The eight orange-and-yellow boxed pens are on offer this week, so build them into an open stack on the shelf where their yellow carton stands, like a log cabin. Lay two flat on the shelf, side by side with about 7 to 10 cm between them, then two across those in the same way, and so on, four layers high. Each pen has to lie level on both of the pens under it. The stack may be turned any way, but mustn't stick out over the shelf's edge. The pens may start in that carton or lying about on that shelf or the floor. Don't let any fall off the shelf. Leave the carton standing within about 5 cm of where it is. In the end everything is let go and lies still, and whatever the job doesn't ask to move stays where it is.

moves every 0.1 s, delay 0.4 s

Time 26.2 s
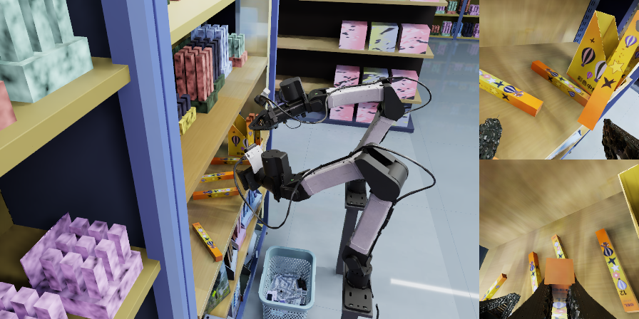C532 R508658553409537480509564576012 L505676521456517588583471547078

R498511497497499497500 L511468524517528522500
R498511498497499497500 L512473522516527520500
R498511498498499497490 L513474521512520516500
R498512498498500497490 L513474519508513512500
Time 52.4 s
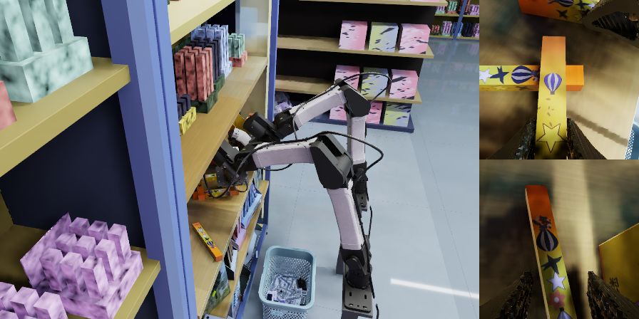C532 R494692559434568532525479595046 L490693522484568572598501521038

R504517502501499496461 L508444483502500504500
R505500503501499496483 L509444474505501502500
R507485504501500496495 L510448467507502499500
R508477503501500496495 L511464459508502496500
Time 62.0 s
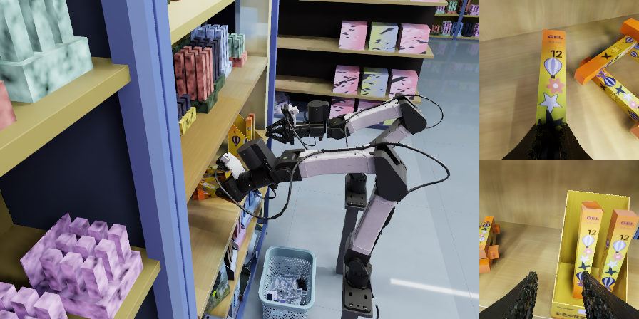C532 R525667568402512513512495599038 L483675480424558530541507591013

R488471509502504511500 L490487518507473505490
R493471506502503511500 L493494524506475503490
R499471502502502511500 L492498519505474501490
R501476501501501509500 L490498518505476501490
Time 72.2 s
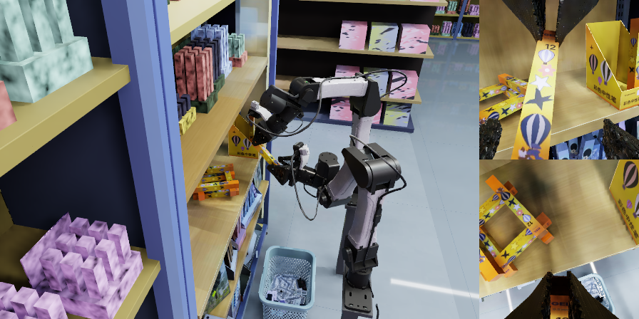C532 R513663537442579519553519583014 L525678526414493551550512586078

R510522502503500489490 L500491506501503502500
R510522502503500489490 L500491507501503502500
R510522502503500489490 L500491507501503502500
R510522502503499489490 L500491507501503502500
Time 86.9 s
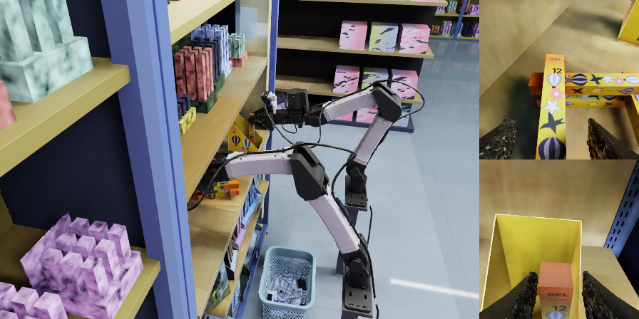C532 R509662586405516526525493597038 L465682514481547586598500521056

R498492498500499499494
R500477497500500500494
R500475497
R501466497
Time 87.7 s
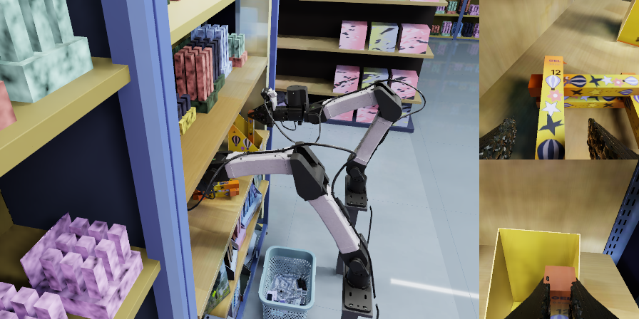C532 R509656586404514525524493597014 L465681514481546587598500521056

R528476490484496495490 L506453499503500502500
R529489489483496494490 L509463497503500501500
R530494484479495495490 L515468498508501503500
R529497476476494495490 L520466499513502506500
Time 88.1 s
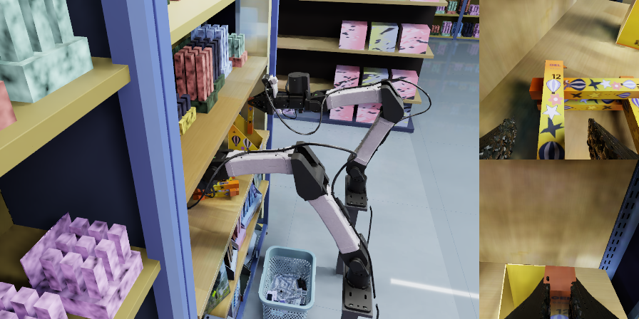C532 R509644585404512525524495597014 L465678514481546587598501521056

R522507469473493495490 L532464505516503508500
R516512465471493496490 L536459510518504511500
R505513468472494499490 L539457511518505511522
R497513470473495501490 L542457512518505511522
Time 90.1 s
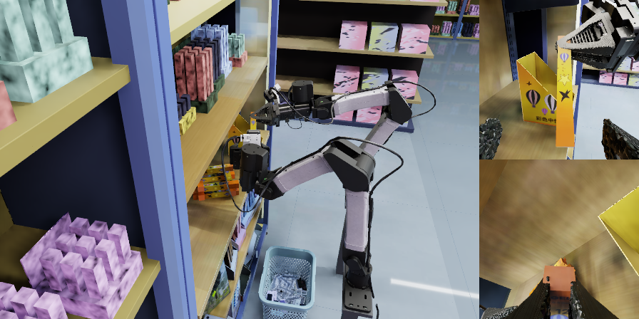C532 R509652560401515494508578562014 L508661530501495600600501499077

R497504500 L493479524506495502500
R497505500 L491488520504494500500
R497505500 L488494517502493498500
R497505500 L486496516502493498500
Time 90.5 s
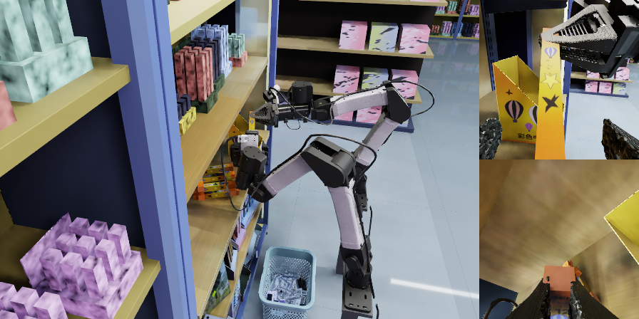C532 R509651560401512494506580559014 L510663540511487599599499489077

R497505500 L486496516501493498500
R497505500 L487497516501493497500
R497505500 L487499513500493497500
R498504500 L488502509500494497500
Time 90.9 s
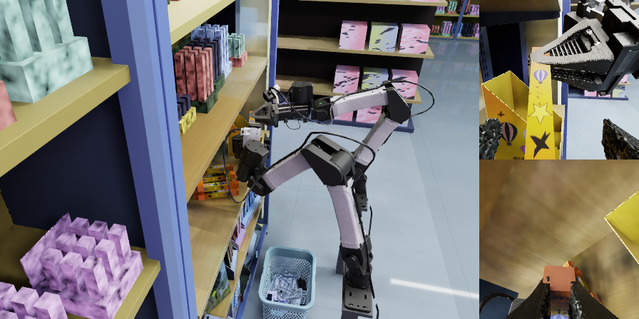C532 R509650560401512494505580559014 L511659545513484598599503487077

R499503501 L489505505499495498500
L490506504499496498500
L490505504499496498500
L490505504499496498500
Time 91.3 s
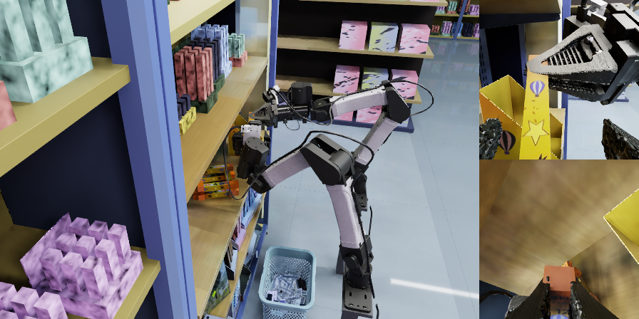C532 R508651560401512495507580559014 L512658548513484598599502487077

L490505504499496498500
L490505504499496498500
L490505504499496498500
L490503503500496499500
L491500503500496499500
R500497499 L493499502501496500500
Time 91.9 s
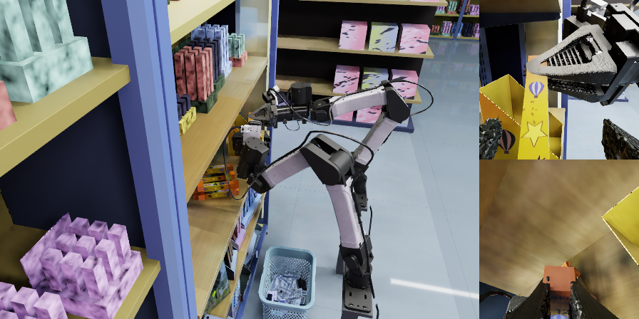C532 R508652560401512495507580559014 L512658548513484598599502487077

R500497499 L494499501501497500500
R500497499 L495499501501497500500
R501497499 L495499501
R501497499 L495498501
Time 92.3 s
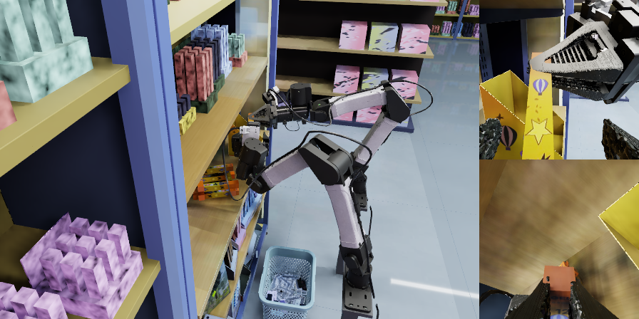C532 R508652560401513496508580559014 L511660548512485598599501488077

R500497499 L495498501
R500497499 L495498501
R501497498 L495498501
R501497498 L496497501
R501497498 L496497501
R500497498 L498496501
R500497498 L498496500
R500497498 L499497500
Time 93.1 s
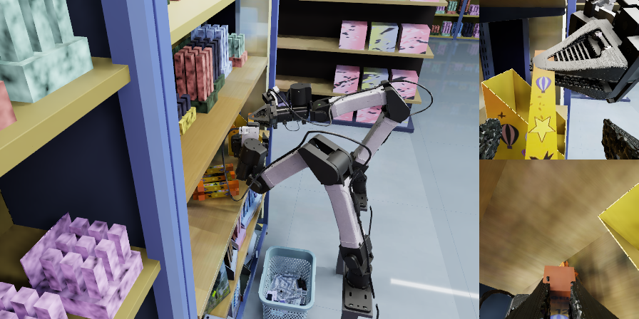C532 R508652560401513496508580560014 L510660549511485598599500489077

R501497498 L499497500
R501497498 L499497500
R500497499 L499497500
R501497499 L499497500
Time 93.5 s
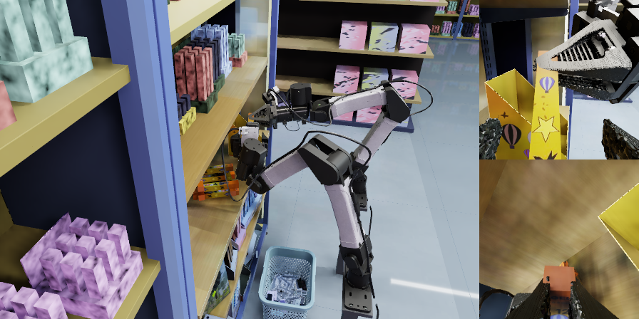C532 R508652560401513496508580560014 L509660549510485598599500490077

R500497499 L499497500
R500497499 L499497500
R500497499 L500497500
R501497499 L500498500
R501498499 L500498500
R500498499 L500498500
R500498499 L500498500
R501498499
R501497499
R500498499 L500498500500500500460
R500498499 L501499500500500500460
R501498499 L501499500500500500460
R501498498 L501499500500500500469
R501498498 L501500500500500500480
R501498498 L503500500500501500495
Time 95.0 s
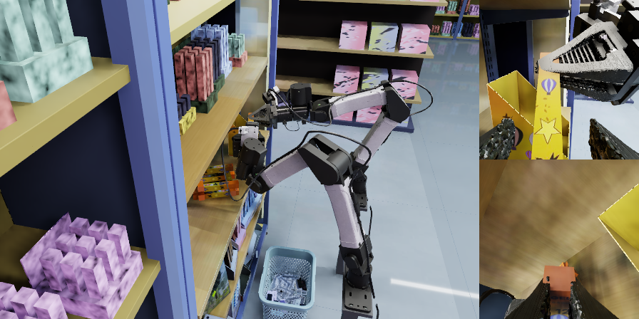C532 R508652560401513496508580560014 L509660549510484598600501490048

R501498498 L504500500499502501495
R501498498 L504500500499502501495
R501498498 L504500500
R501498498 L504500500
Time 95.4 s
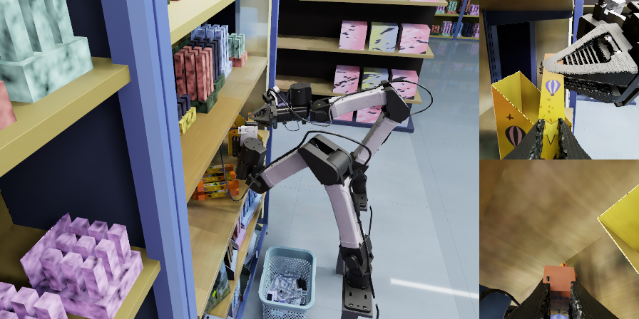C532 R508652560401513497508579560014 L508659549508484598600500492013

R504496497499499500540 L504500499
R508494496499499500540 L504500499
R517495497500499500529 L504500499
R525498498500499498500 L504499499
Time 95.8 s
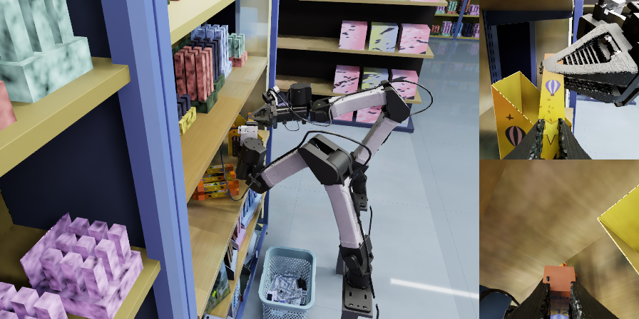C532 R508652561401513497508579560014 L508659549508484598600500492013

R530504500500499497500 L501495485497498499490
R530513502500499495500 L497490471494494499490
R524514502500499495500 L497489469494493498490
R513522514501500496500 L495490464493493499490
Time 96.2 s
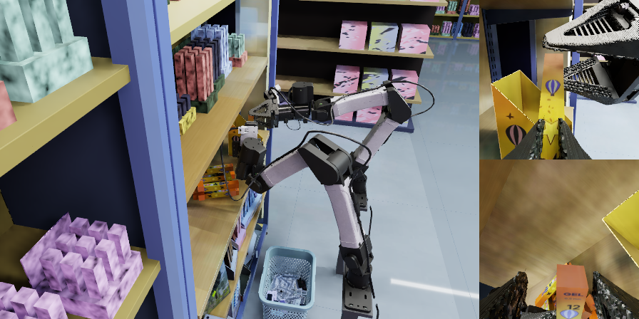C532 R511648559401509495505580560056 L508660549508485598600501492013

R502532526501501496500 L495497466491495499490
R497537530502501496500 L497507470489497497490
R496533528502500498500 L493506469488496498490
R497528525 L491501468487496500490
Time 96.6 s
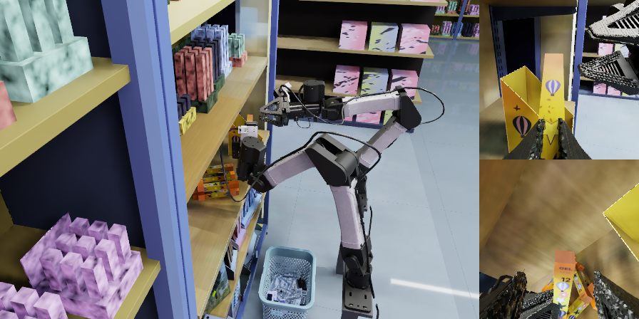C532 R518648560401509494503580559056 L507658543504489599600500496012

R498517517503498502500 L488502468486495500490
R499509507503498502500 L487500469486494501490
R499500499504498502500 L487510473484494499490
R500500500504499501500 L486521477482494497490
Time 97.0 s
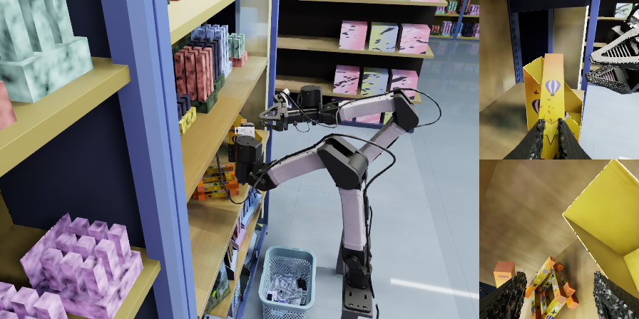C532 R518659569401514497509581557056 L502659534497499600600499503012

R500502501503500500500 L491517484486495497490
R500503502503500500500 L490523488484495497490
R500503502503500500500 L489528491482494496490
R500503502503500500500 L489526492484495496490
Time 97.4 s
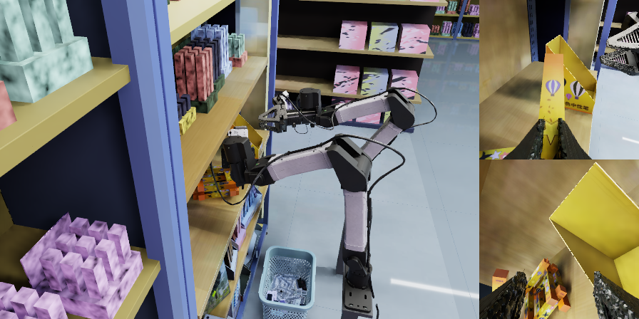C532 R518662573401512496508582557056 L496662526491514599600499510012

R500504502503500500500 L491529495482494496490
R500504502503500499500 L494531497481495496490
R500505502503501499500 L495524498484495497490
R500505502503501499500 L498522499489497498490
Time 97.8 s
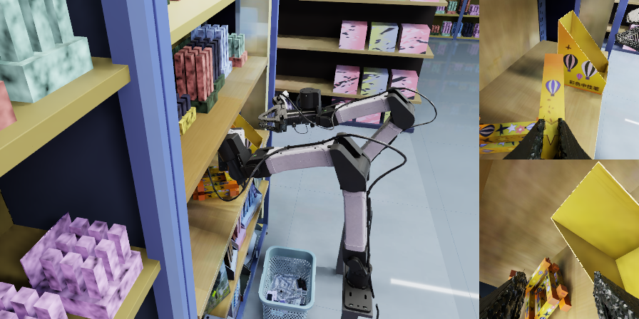C532 R518661572401512495507582557056 L492666523486528595599500514012

R500505502503501499500 L501520499493498498490
R500505503503501499500 L500519500496499498490
R500505504503501499500 L500518501497500498490
R500505504503501499500 L501520501497500498490
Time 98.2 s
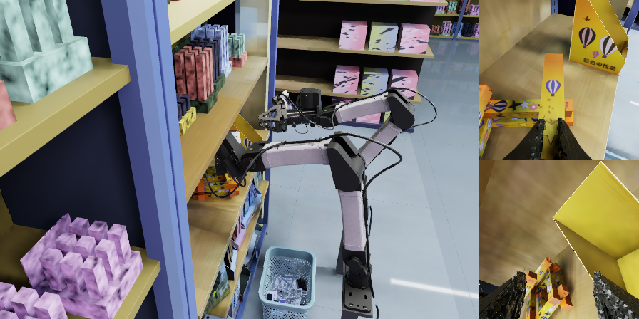C532 R518661572401511494506582558056 L489672521482543589598501520012

R500505503503501499500 L501521501498500498490
R500505502503501499500 L502519501498500498490
R500505502503501499500 L503517502
R500505503503501499500 L502514502
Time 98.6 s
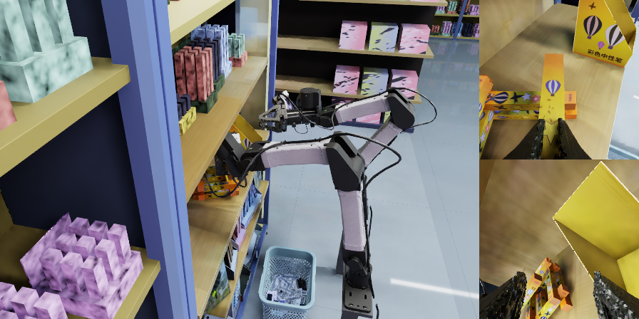C532 R518661572401511494506582558056 L488674520480546586598502521012

R500505504503501499500 L502512503
R500505503503501499500 L502511503
R500505503503501499500 L502511503
R500505503503501499500 L502511503
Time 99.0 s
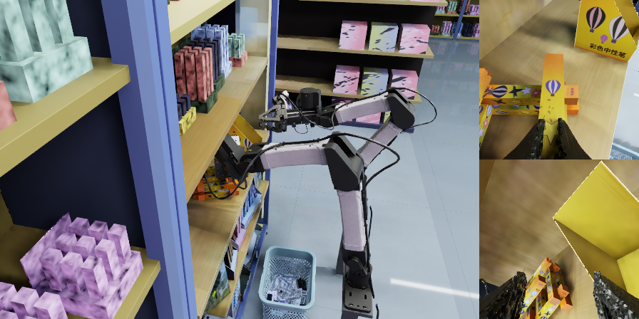C532 R518661572401511494506582558056 L488676520480548585598502522012

R500505503503501499500 L502511503
R500505502503501499500 L502511503
R500505502503501499500 L502510503
R500505503 L501505502
R500505503
R500505503 L499498500
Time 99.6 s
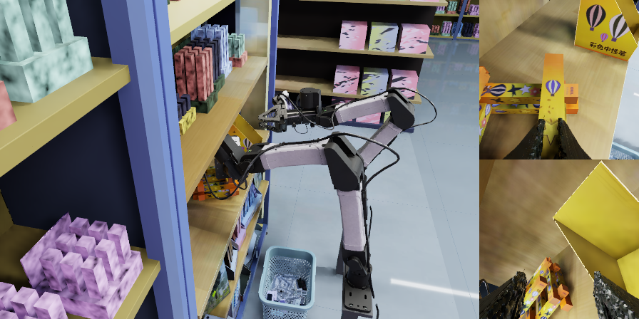C532 R518661572401511494506581558056 L489678520481549585598501522012

R500505502 L499498500
R500505503
R500505503 L499503501
R500505503 L499506502501500500490
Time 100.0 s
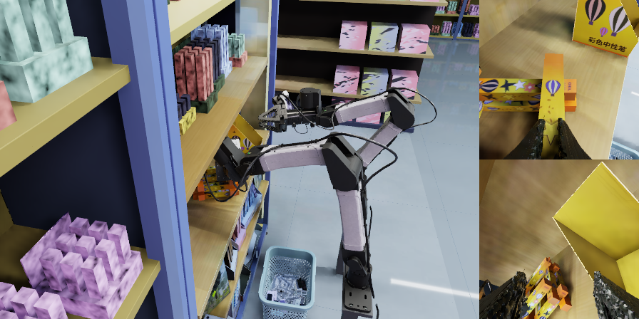C532 R518661572401511494506581558056 L489680521481549585598501521012

R500505502 L499507502
R500505502 L500504501
R500505503 L500500501501500499540
R500505503 L500497501501499500540
R500504502 L504487490501499500531
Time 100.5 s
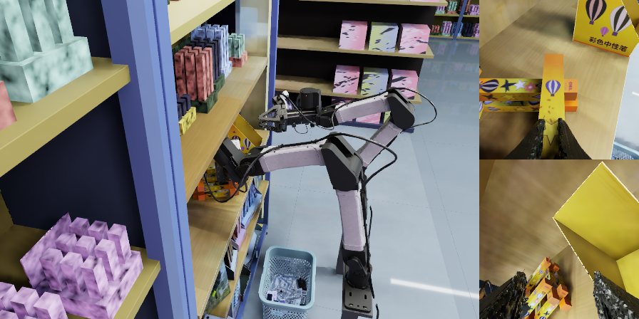C532 R518661572401511494506581559056 L489681521481549585598501521012

R500504502 L508477479501499501506
R500505502 L510471470
R500504503 L513465465
R500504503 L516463462503500501500
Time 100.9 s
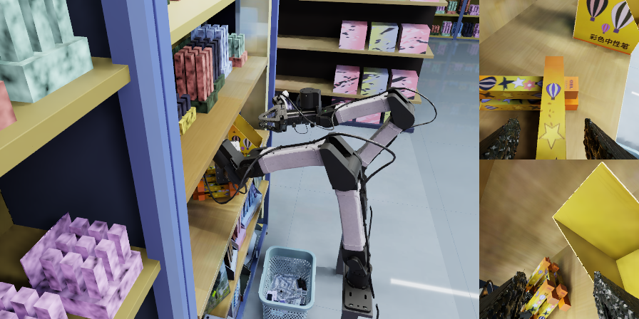C532 R518661572401512494506581559056 L489682521481549585598501521052

R500504503 L520466463505500500500
R500504502 L520465469510496503500
R500504502 L519465474514491506500
R500504502 L524461480513484506500
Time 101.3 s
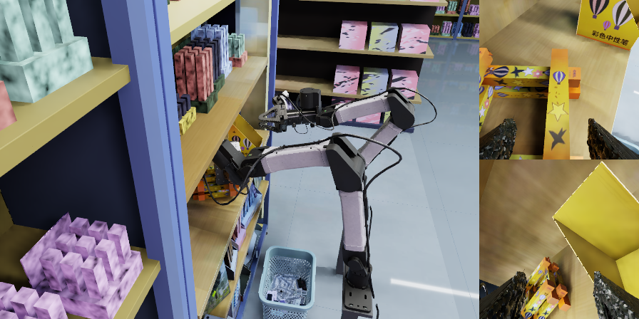C532 R518661572401512494506581559056 L489678513479550584597502524056

R500504502 L525452482511479507500
R500504502 L525454480504476503500
R500503501 L522463478499475498500
R499502501 L514480484498481495500
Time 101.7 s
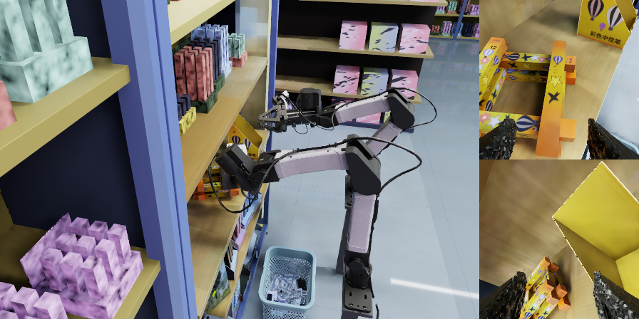C532 R518661572401512494506580559056 L494675505473546585595501530056

R499502501 L510490482495481491500
R499502502 L507490479493479491500
R500502502 L509485478493480493500
R500502502 L510476478494483497500
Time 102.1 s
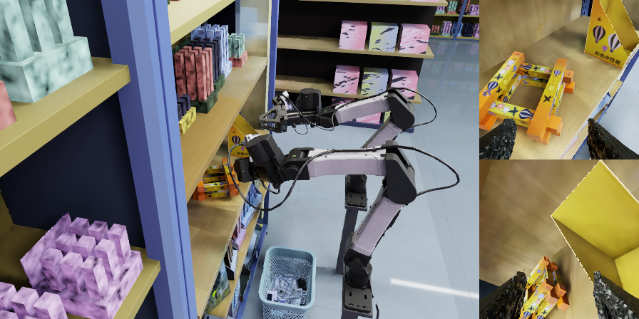C532 R518662572401512494506580559056 L502662499453540579587504549056

R500502501 L508477481497487499500
R500502501 L506485487498492499500
R500502501 L506491492499496499500
R500502502 L505492496501498499500
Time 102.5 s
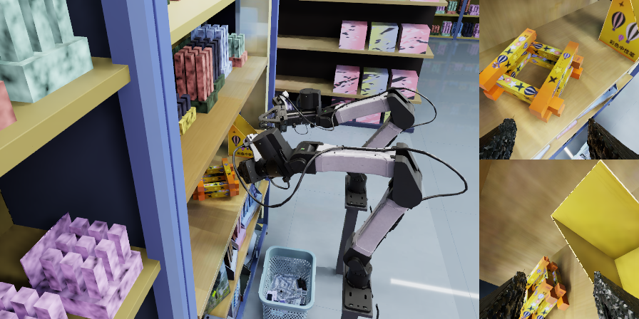C532 R518662572401512494506580559056 L503664496448551568580501561056

R500501501 L505492498
R500501501 L504493499501500500500
L504493499
L504493499
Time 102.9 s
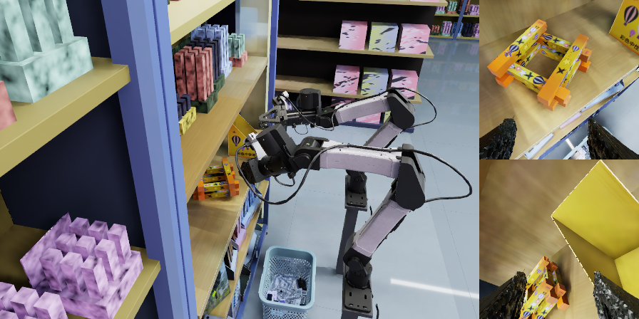C532 R518662572401512494506580559056 L504664493445555563576501565056

L504493499
L504493499
L504493499
L504492499
L503492500
L502491500
L502490500
L502490500
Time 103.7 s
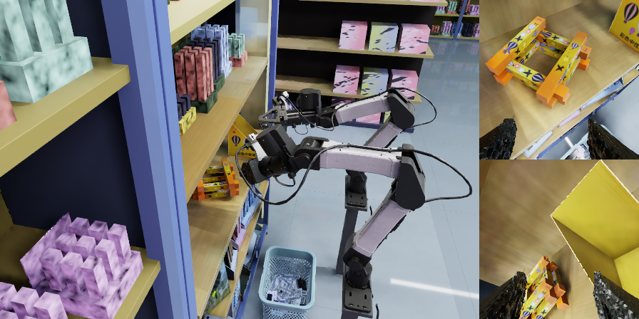C532 R518662572401512494506580560056 L505665493446556562576500565056

L502490500
L501490500
L501490500
L501490500
L501490500
L501490500
L501490500
L502492500
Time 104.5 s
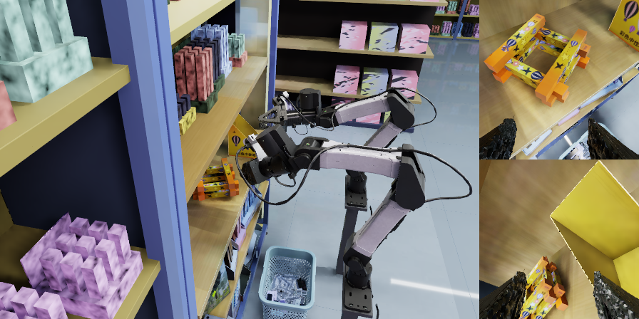C532 R518662572401512495507580560056 L505665493446557562576500565056

L502495500
L501498500
hold
hold
hold
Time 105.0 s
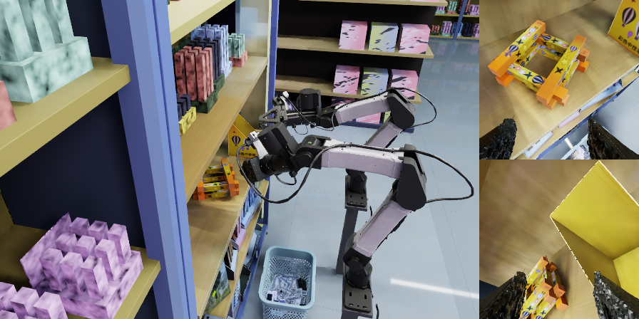C532 R518662572401512495507580560056 L505663493445555563576501565056

done
